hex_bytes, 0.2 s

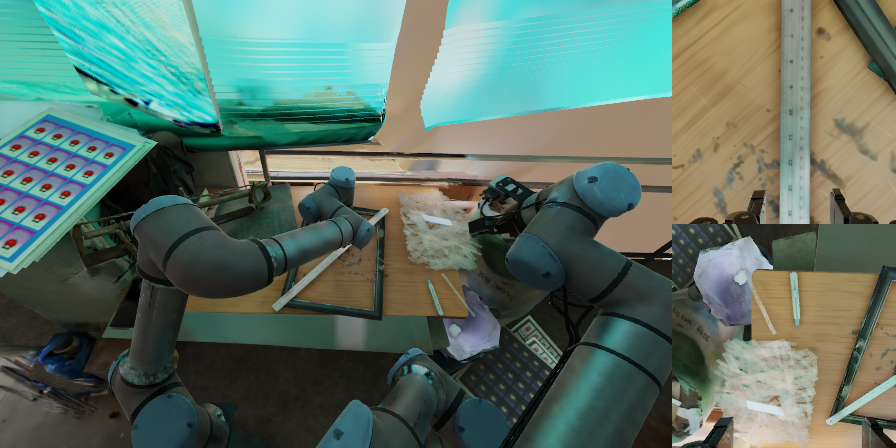R 382 540 445, 1 88 47, -100 1 -1, 87. L 31 870 668, 0 100 0, -74 0 67, 48. Camera 959, 2 76 65, 100 -2 0

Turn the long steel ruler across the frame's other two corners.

8008008008008008000078007FF8F4800800800724
